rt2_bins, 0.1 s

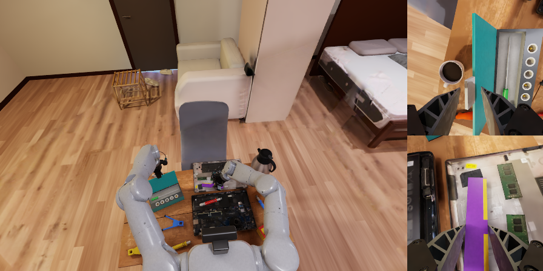R 514 -36 28, 8 48 -87, 98 -20 -2, 29. L 553 317 175, 9 3 -100, -94 -33 -9, 28. Camera -90 41 1251, 66 -3 -75, -9 -100 -3

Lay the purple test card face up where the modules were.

0 127 127 132 140 131 126 255 126 122 132 114 131 130 119
